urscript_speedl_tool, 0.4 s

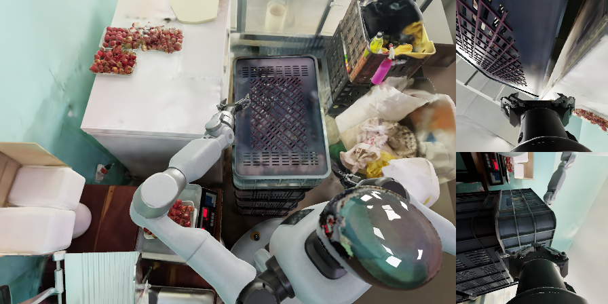R 439 1083 365, -80 -18 57, 20 -98 -3, 0. L 40 985 657, 25 45 85, -90 43 4, 102. Camera 1305, 0 93 38, 100 0 0

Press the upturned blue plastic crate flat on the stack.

speedl(in_tool([0.004, -0.001, 0.003, 0.00, 0.00, 0.00]), a=5) # right
rq_move(255) # right
speedl(in_tool([-0.043, 0.012, 0.134, -0.03, 0.03, 0.00]), a=5) # left
rq_move(0) # left
